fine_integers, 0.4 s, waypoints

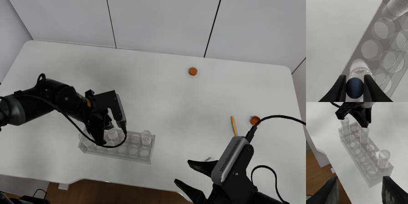R 119 -105 294, 41 75 -52, 87 -50 -3, 41. L 269 118 147, 16 -30 -94, -90 -44 -2, 15. Camera 19 -49 749, 49 6 -87, 13 -99 0
11871,-10549,29373,-20549,-11673,-11293,4123,26851,11838,14749,24885,-15618,4515,1544

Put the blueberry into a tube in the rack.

11872,-10552,29375,-20549,-11674,-11294,4218,26104,11585,14958,24538,-15819,4325,1536
